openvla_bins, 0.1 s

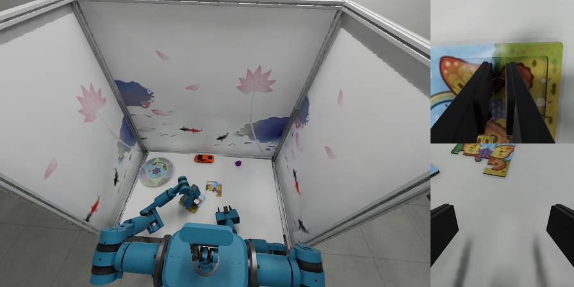R 62 457 1234, -14 -18 97, 99 -12 12, 72. L -147 447 1284, 20 74 64, -58 61 -53, 10. Camera 1294, 1 -65 -76

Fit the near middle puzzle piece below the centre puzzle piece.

128 128 128 128 128 128 255 131 127 129 128 127 127 21
